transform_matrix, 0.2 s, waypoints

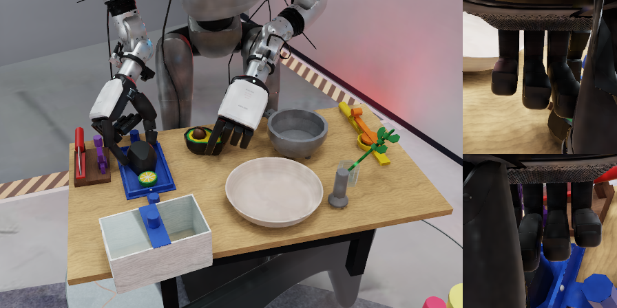R 57 -231 203, 50 42 -76, 58 -81 -7, 66, tips 7 70 201, -10 191 197, -14 78 131, -32 79 122, -51 87 115. L 79 -63 202, -40 -56 -73, -81 59 0, 44, tips -53 -82 192, -71 -179 185, -50 -79 119, -66 -78 108, -83 -83 96. Camera 949 -281 874, -76 22 -62, 28 96 0
right matrix: 0.648 0.576 0.498 0.057 0.405 -0.814 0.415 -0.231 0.645 -0.067 -0.761 0.203; gripper: 0.066; thumb: 0.007 0.070 0.201; index: -0.010 0.191 0.197; middle: -0.014 0.078 0.131; ring: -0.032 0.079 0.122; little: -0.051 0.087 0.115
left matrix: -0.428 -0.811 -0.400 0.079 -0.587 0.586 -0.559 -0.063 0.687 -0.004 -0.726 0.202; gripper: 0.044; thumb: -0.053 -0.082 0.192; index: -0.071 -0.179 0.185; middle: -0.050 -0.079 0.119; ring: -0.066 -0.078 0.108; little: -0.083 -0.083 0.096

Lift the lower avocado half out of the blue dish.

right matrix: 0.657 0.577 0.486 0.054 0.405 -0.813 0.418 -0.230 0.636 -0.078 -0.768 0.199; gripper: 0.076
left matrix: -0.428 -0.811 -0.399 0.079 -0.587 0.585 -0.559 -0.063 0.687 -0.005 -0.726 0.203; gripper: 0.025; thumb: -0.053 -0.081 0.191
